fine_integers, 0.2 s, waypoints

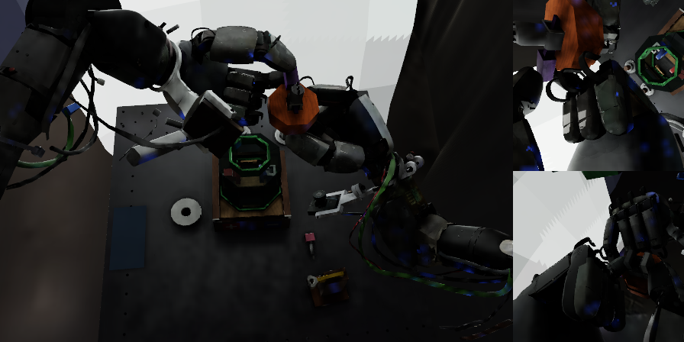R 484 -42 239, -6 60 80, -99 3 -10, 24, tips 40 95 66, 43 44 72, 23 74 2, 36 73 -13, 47 71 -29. L 526 -38 293, 31 -95 7, 10 -4 -99, 9, tips 34 -88 74, 32 -50 76, 25 -73 17, 41 -70 5, 56 -67 -8. Camera 160 47 690, 50 -6 -86, -13 -99 0
48433,-4160,23941,-5609,4336,14499,2400,4043,9454,6559,4256,4417,7159,2275,7418,193,3588,7299,-1293,4725,7086,-2908,52553,-3754,29263,-2245,19535,-20678,949,3421,-8836,7391,3225,-4987,7599,2547,-7317,1679,4071,-6980,476,5629,-6662,-769

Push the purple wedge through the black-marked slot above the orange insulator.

48742,-4465,23911,-5671,4383,14471,0,4052,9505,6560,4256,4289,7204,2275,7418,192,3588,7299,-1293,4725,7086,-2908,51535,-3823,29063,-2088,19712,-20690,0,3431,-8905,7408,3225,-4973,7606,2547,-7317,1678,4071,-6979,476,5629,-6662,-769
